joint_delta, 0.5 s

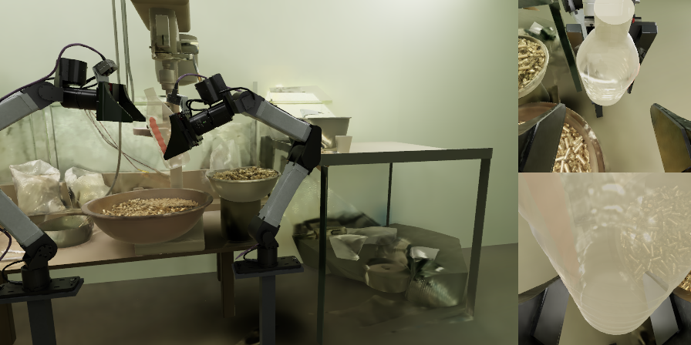R joints 101 57 83 -53 23 9, 8 -50 364, 22 88 -41, 97 -23 2, 73. L joints -58 60 91 -40 45 6, 34 43 459, -23 -97 -10, -97 24 0, 87. Camera -976 -91 474, 96 -20 -18, -21 -98 -1

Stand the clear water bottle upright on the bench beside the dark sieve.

R502494499506506500460 L500501500500502500500
